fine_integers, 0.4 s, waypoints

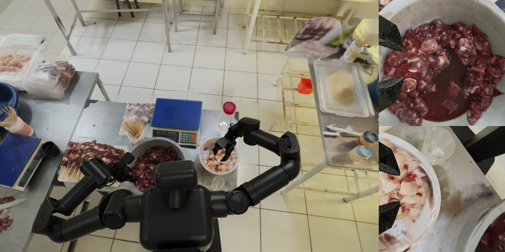R 346 -242 133, -25 32 -91, 78 62 1, 44. L 269 261 137, 25 -31 -92, -78 -63 0, 44. Camera -180 -44 1427, 51 -2 -86, -6 -100 -1
34639,-24213,13333,-11955,-24807,-2624,4395,26920,26063,13702,26305,-12526,5467,4397

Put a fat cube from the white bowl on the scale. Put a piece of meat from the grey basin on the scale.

33216,-22595,8560,-11954,-24793,-2623,4373,28253,24470,8951,26300,-12522,5495,4398
